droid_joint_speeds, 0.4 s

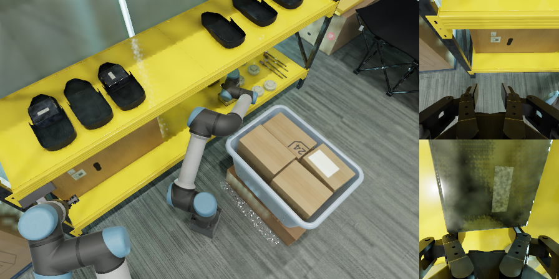R joints -270 -40 63 -132 -90 210, 134 -1112 32, 0 -32 -95, 87 -47 16, 63. L joints -232 -108 66 -76 -79 -20, 370 72 618, 43 -24 -87, -49 -87 0, 35. Camera -183 142 1503, 19 -48 -86, -93 -38 0

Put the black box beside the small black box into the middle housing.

[-0.01, -0.04, -0.06, 0.38, 0.19, -0.11, 0.26, 0.00, 0.00, 0.00, 0.00, 0.00, 0.00, 0.58]
